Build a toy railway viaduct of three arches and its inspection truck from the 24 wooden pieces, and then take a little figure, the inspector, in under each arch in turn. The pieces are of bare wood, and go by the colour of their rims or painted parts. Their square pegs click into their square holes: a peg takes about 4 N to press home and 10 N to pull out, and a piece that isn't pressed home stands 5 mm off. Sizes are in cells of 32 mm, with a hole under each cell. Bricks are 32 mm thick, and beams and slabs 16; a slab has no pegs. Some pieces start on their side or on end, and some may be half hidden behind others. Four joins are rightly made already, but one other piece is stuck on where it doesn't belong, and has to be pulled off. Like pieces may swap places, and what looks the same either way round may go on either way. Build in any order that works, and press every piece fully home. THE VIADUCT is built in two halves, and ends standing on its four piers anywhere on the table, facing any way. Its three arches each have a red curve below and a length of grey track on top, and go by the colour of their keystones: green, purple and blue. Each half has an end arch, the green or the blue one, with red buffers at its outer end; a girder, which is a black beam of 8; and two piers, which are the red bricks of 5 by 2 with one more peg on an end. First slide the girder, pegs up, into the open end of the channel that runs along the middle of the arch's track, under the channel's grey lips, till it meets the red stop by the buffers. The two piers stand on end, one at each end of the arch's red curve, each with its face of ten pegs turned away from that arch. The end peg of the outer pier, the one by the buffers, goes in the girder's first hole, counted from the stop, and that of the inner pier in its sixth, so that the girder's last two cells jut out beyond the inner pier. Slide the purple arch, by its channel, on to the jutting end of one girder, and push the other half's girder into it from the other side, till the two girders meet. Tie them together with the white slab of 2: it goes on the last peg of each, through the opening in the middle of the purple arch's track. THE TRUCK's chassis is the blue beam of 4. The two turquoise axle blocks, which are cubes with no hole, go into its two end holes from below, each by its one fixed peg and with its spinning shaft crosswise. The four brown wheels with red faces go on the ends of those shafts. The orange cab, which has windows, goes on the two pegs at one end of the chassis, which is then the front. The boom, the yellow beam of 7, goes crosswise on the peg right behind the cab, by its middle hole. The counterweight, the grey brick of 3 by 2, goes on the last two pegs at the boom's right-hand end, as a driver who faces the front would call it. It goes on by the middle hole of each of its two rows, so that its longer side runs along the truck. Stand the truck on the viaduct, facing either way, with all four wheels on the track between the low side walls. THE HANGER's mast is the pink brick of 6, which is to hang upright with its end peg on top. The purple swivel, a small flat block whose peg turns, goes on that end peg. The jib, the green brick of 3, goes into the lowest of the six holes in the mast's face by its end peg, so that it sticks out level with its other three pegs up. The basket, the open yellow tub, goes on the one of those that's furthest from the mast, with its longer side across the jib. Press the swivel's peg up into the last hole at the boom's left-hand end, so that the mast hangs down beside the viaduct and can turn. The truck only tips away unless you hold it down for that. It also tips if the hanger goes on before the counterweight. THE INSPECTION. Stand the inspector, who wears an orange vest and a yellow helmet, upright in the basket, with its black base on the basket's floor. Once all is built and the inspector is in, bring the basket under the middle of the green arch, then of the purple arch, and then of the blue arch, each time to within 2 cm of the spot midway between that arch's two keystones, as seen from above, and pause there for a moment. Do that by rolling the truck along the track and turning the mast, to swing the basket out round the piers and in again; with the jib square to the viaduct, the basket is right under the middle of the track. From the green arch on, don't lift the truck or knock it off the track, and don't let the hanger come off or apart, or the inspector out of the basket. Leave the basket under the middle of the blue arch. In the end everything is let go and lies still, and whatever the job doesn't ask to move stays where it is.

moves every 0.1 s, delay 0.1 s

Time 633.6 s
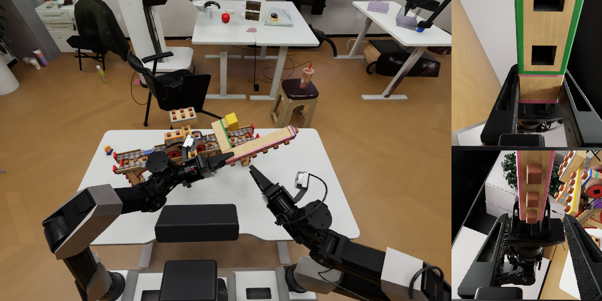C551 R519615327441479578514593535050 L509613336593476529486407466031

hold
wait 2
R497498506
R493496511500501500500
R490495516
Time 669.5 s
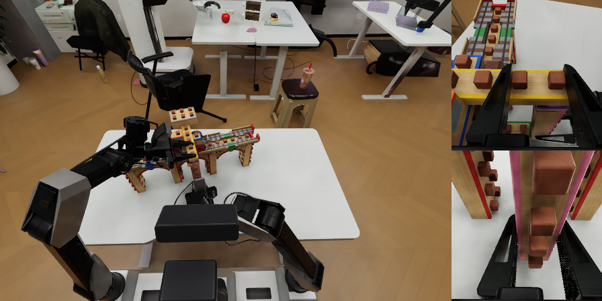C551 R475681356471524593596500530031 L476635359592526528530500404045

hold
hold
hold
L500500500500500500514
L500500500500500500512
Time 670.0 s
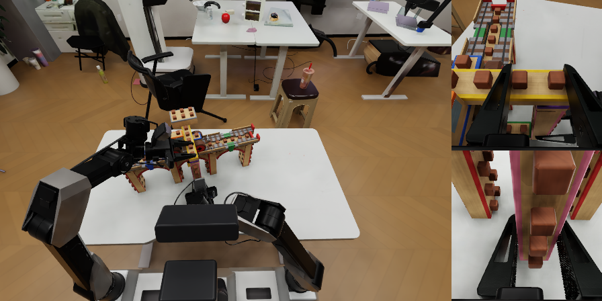C551 R475681356471525593596499530031 L476635359592526528529499404046

L500500500500500500509
hold
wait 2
L496495499
L491489498
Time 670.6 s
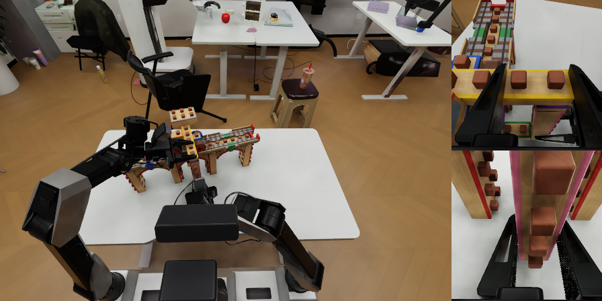C551 R475681356471525593595500530031 L476635359593526528529499404056

L483483494500499500500
L478477490501497499500
L474477485502495499500
L472480481502494499500
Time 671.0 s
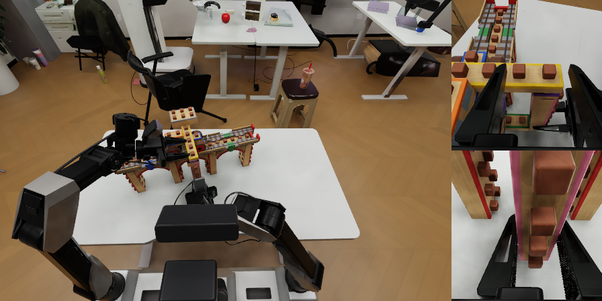C551 R475681356471525593596500530031 L470629357592525530531499405056

L476487482501495499500
L478488483501494499500
L479489483500494500500
L480491484500495500500
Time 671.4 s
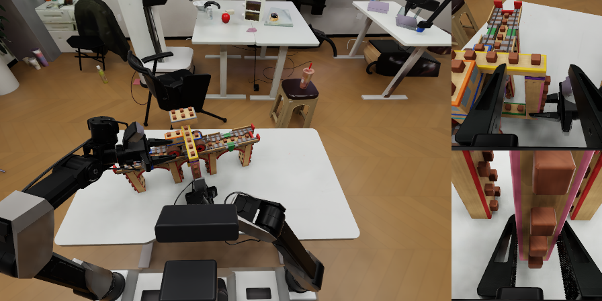C551 R475681356471525593596500530031 L461624350590523537538501407056

L484491487501496499500
L487494490501496500500
L490496492500497500500
L491496493
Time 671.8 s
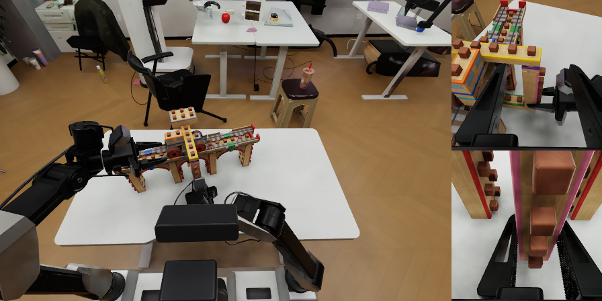C551 R475681356471525593596500530031 L456620345588523542543502410056

L492498494500498500500
L493498495
L494497494500498500500
L494497495
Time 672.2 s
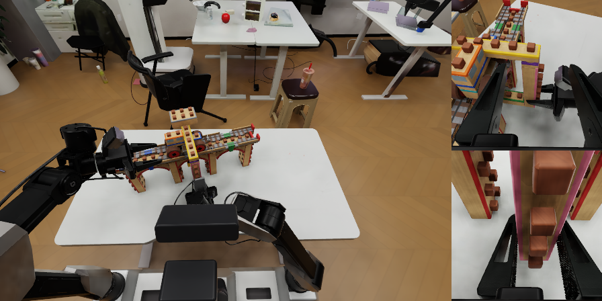C551 R475681356471525593596500530031 L453619343587522544545501411056

L495497495500498500500
L496499498
L498500499
hold
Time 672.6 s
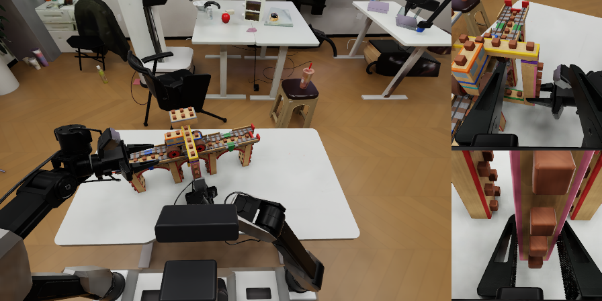C551 R475681356471525593596500530031 L452618341586522545546502411056

hold
hold
R500500500500500500514
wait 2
R500501499500500500495
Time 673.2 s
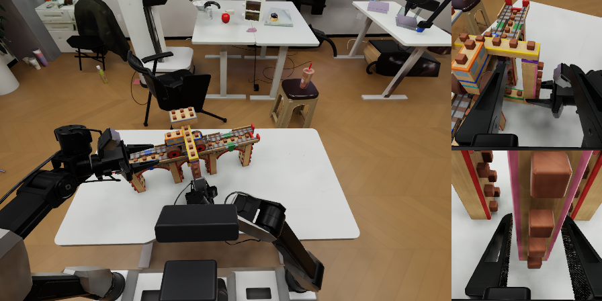C551 R475681357471524593596500529043 L452618341586522545546501411056

R500501499500500500495
R499501499500499499495
hold
hold
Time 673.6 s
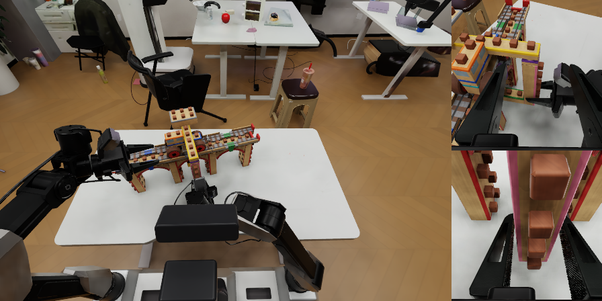C551 R475681357472524593596500529037 L452618341586522546546501411056

hold
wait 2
R500500500498500500500
R500500500496500500500
R500498500498500500495
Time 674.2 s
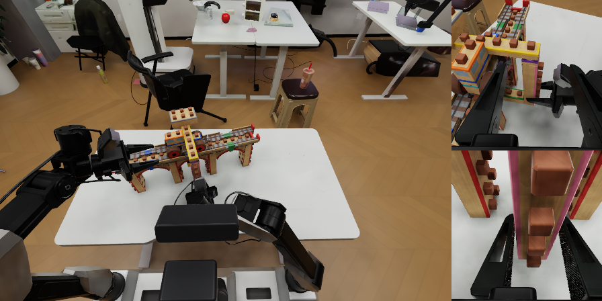C551 R475681356472526592595499530037 L452618341586522546546501411056

R500497501499500500495
R500500501499501500495
R500499501500501500495
R500499501500500501495
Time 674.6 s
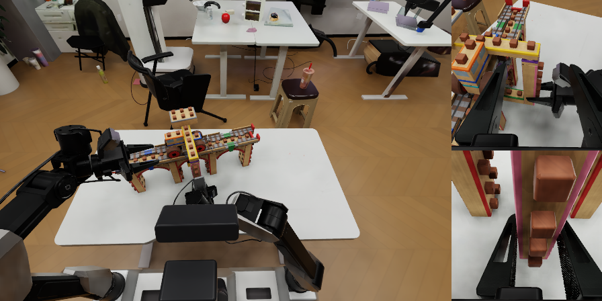C551 R475681356471528592595499530032 L452618341586522546546501411056

R501500500500500500495
R501500500500500500495
R500499501500500501508
hold
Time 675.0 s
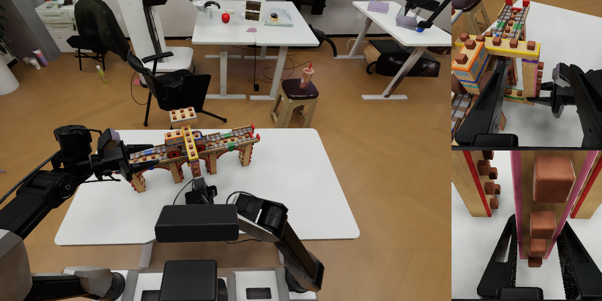C551 R475681356471528592595499530031 L452618341586522546546501411056

hold
hold
R503500501500497500500
R505499501500493499500
R509499502501489499500
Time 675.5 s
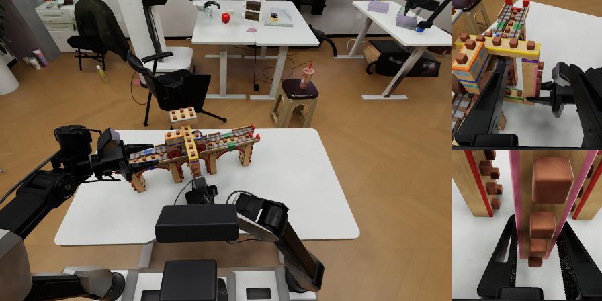C551 R475681357466528590594500535031 L452618341586522546546501411056

R511499503501487500500
R515499504500487500500
R516500504500487500500
R516499505500487500500
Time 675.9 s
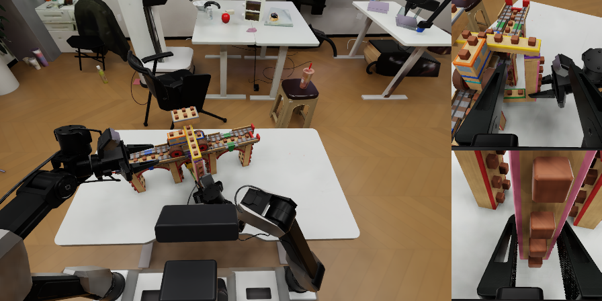C551 R477681357449527582585499553031 L452618341586522546546501411056

R517499506500488500500
R519499507500488500500
R519500508500488500500
R518500507500489500500
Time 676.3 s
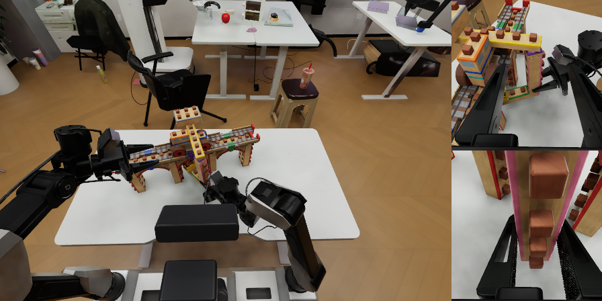C551 R482681358430527566569499573032 L452618341586522546546501411056

R516500507500489500500
R514500506500487500500
R512500505500487500500
R511501507500488499500
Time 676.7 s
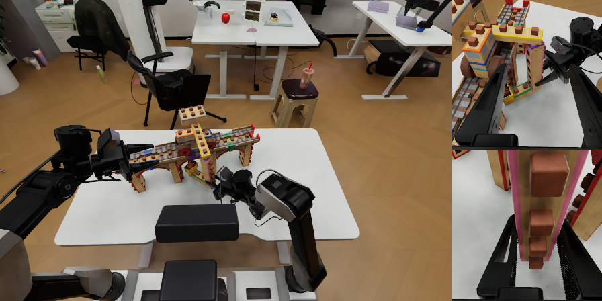C551 R486681358418527550552499586032 L452618341586522546546501411056

R509500507500488499500
R508501507500488500500
R507501506500488500500
R503501505500488500500
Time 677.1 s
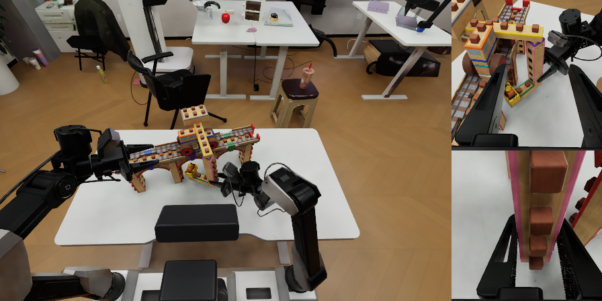C551 R488681359410527534536500593032 L452618341586522546546501411056

R501501504500487500500
R500500503500486500500
R501500503500486500500
R501500503500486499500
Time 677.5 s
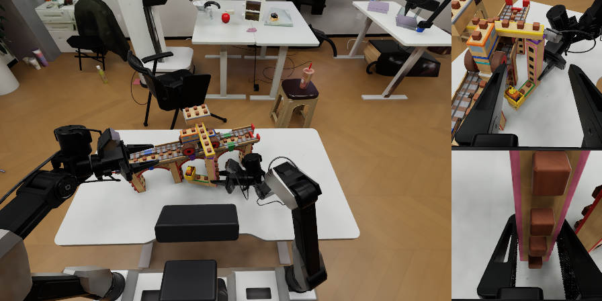C551 R489681359405527516516500599031 L452618341586522546546501411056

R500500503500486500500
R501500503499487500500
R504500504500488500500
R515500507499494500500
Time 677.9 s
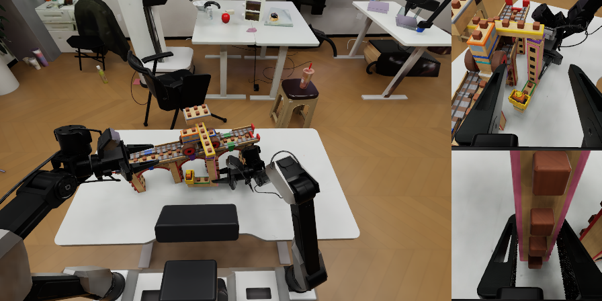C551 R489681359404527496496499600031 L452618341586522546546501411056

R525500509
R531501510
R532501511
R531500510
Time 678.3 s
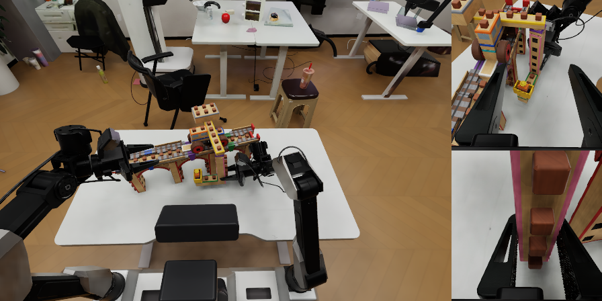C551 R499681362404527493492499600031 L452618341586522546546501411056

R530500510
R530500510
R528500510
R518500507
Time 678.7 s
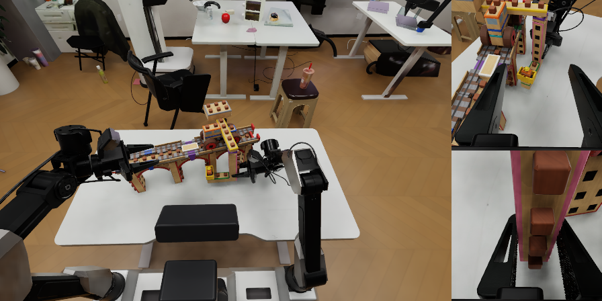C551 R510681366404527493492499600031 L452618341586522546546501411056

R516500506
R516501505
R516500506
R513500505
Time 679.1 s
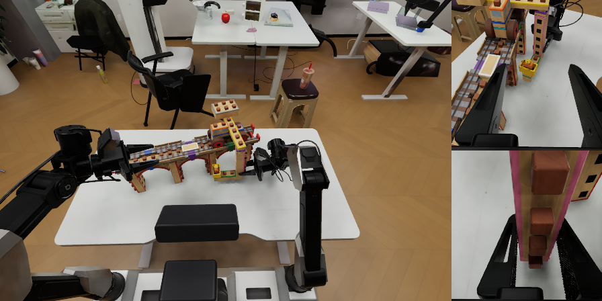C551 R517680368404527493492498600031 L452618341586522546546501411056

R510500503
R509500503
R508500503
R508501503
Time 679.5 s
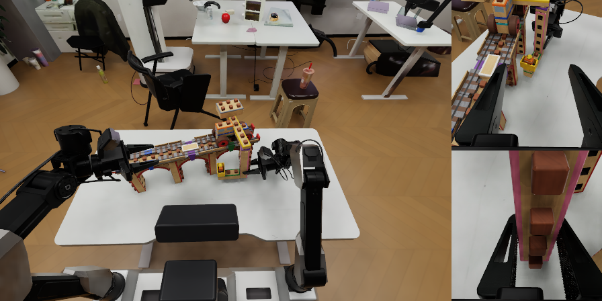C551 R521680370404527493492498600031 L452618341586522546546501411056

R508501503
R507501502
R504501501
hold
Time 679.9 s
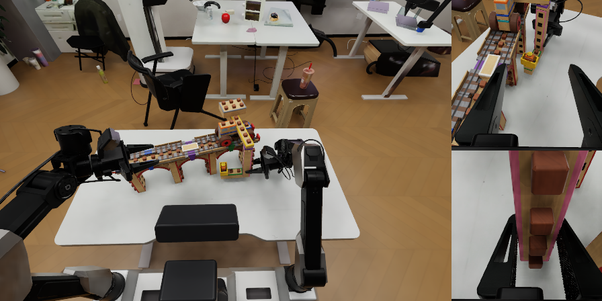C551 R524680370404527493493498600031 L452618341586522546546501411056

hold
hold
R500500500499504500500
R500500501499508500500
